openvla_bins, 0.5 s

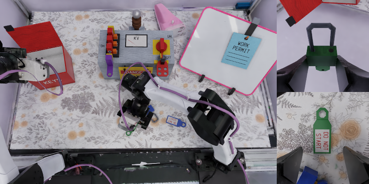R -15 118 861, -31 77 56, -89 -44 12, 71. L -408 -92 619, -16 -26 95, -6 97 25, 42. Camera 893, 0 -31 -95

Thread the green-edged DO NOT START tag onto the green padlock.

126 133 135 128 127 129 207 128 128 128 128 128 128 88
